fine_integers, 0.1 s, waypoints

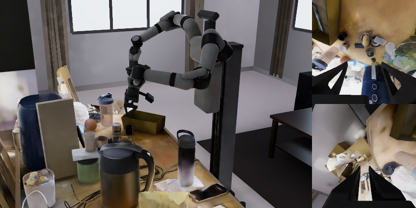R 306 -384 212, 0 1 -100, 66 75 1, 21. L 478 101 209, 17 -22 -96, 30 94 -16, 89. Camera 913 1703 845, -32 -88 -34, -94 34 0
30554,-38382,21168,-11056,-29404,-169,2144,47800,10069,20865,4210,28931,-2904,8926

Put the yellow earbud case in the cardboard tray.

30578,-38293,21158,-11052,-29390,-158,2106,47533,9073,20573,5074,28903,-2259,8914
